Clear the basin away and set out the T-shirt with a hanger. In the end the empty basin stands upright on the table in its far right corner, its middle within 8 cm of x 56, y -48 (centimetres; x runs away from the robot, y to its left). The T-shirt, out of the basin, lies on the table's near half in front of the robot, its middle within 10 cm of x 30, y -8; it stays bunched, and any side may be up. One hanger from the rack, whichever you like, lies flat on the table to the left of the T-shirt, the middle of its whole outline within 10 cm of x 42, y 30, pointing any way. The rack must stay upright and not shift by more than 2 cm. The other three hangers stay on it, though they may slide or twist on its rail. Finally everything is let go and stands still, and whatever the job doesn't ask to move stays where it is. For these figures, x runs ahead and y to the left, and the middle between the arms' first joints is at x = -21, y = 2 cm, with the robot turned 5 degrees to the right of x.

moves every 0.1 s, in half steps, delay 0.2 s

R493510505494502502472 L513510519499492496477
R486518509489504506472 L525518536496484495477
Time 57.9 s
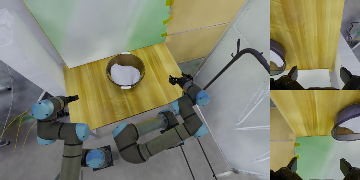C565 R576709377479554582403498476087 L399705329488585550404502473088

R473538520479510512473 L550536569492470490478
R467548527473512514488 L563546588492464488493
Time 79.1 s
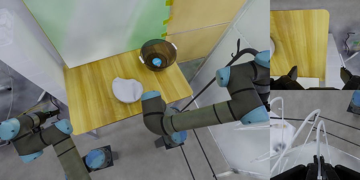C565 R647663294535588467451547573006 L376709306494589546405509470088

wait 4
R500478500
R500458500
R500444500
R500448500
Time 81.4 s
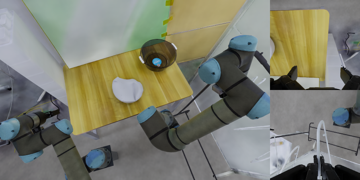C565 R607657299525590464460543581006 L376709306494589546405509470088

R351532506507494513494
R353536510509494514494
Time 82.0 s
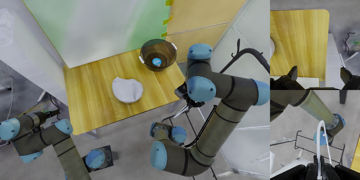C565 R567667302516595473450532581006 L376709306494589546405509470088

R363560527508492516494
R365566531510492518494
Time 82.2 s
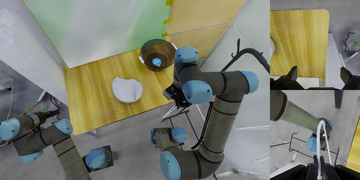C565 R554672304512596476447527580006 L376709306494589546405509470088

R368568534509492518494
R371572537510492518494
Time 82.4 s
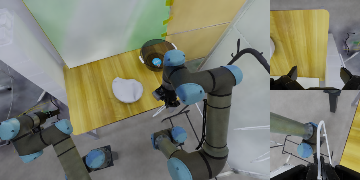C565 R542678307508597479443522580006 L376709306494589546405509470088

R374576540510490518494
R375580542511490519494
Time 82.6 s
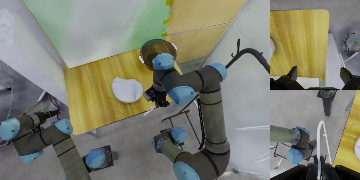C565 R530684310503598482440516579006 L376709306494589546405509470088

R377582543511490519494
R378580545511490519494
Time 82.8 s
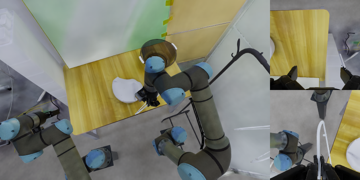C565 R519691314497599486437509577006 L376709306494589546405509470088

R377580543510490518494
R377580543510490518494
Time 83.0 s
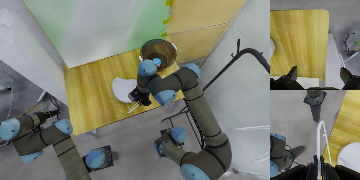C565 R508698318491599490434502575006 L376709306494589546405509470088

R377582543510490518494
R380582544511490519494
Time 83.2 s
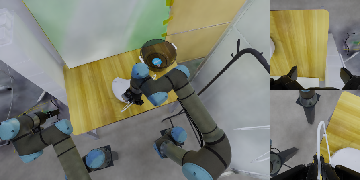C565 R496706323486599493432496573006 L376709306494589546405509470088

R378582545511490519494
R377582543511490519494
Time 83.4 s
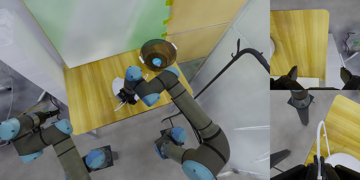C565 R485713327480598496430489571006 L376709306494589546405509470088

R377580543510490518494
R377582543509490518494
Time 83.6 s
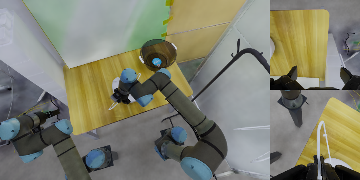C565 R474720331474597499429482568006 L376709306494589546405509470088

R377582543509490520494
R379582543511490519494
